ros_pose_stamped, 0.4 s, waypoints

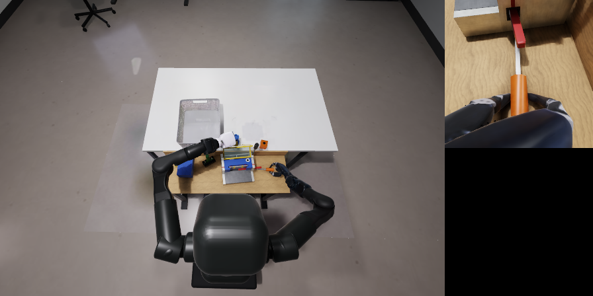R 422 -323 -65, 8 68 -73, 100 -10 1, 21, tips -17 97 165, -18 137 178, -22 93 113, -40 97 114, -58 100 109. L 516 -24 162, 36 12 -93, 28 -96 -1, 0, tips -11 118 153, -11 146 160, 3 107 105, 22 112 108, 41 115 108. Camera 80 18 1116, 40 -1 -92, 0 -100 1
right_pose: {position: {x: 0.4225, y: -0.3229, z: -0.0651}, orientation: {x: -0.686, y: -0.627, z: -0.277, w: 0.242}}
right_gripper: {position: 0.0207}
right_thumb: {thumb_x: -0.0174, thumb_y: 0.0968, thumb_z: 0.1653}
right_index: {index_x: -0.0185, index_y: 0.1369, index_z: 0.1783}
right_middle: {middle_x: -0.0219, middle_y: 0.0929, middle_z: 0.1134}
right_ring: {ring_x: -0.0401, ring_y: 0.0970, ring_z: 0.1135}
right_little: {little_x: -0.0580, little_y: 0.0999, little_z: 0.1088}
left_pose: {position: {x: 0.5164, y: -0.0239, z: 0.1619}, orientation: {x: -0.972, y: -0.136, z: -0.188, w: 0.033}}
left_gripper: {position: 0.0000}
left_thumb: {thumb_x: -0.0111, thumb_y: 0.1176, thumb_z: 0.1527}
left_index: {index_x: -0.0113, index_y: 0.1459, index_z: 0.1605}
left_middle: {middle_x: 0.0028, middle_y: 0.1074, middle_z: 0.1053}
left_ring: {ring_x: 0.0224, ring_y: 0.1120, ring_z: 0.1075}
left_little: {little_x: 0.0407, little_y: 0.1147, little_z: 0.1084}

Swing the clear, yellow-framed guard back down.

right_pose: {position: {x: 0.4190, y: -0.3792, z: -0.0580}, orientation: {x: -0.682, y: -0.634, z: -0.263, w: 0.254}}
right_gripper: {position: 0.0000}
right_thumb: {thumb_x: -0.0174, thumb_y: 0.0962, thumb_z: 0.1656}
right_index: {index_x: -0.0185, index_y: 0.1377, index_z: 0.1785}
left_pose: {position: {x: 0.5163, y: -0.0239, z: 0.1619}, orientation: {x: -0.972, y: -0.136, z: -0.189, w: 0.034}}
left_thumb: {thumb_x: -0.0111, thumb_y: 0.1173, thumb_z: 0.1528}
left_index: {index_x: -0.0113, index_y: 0.1455, index_z: 0.1603}
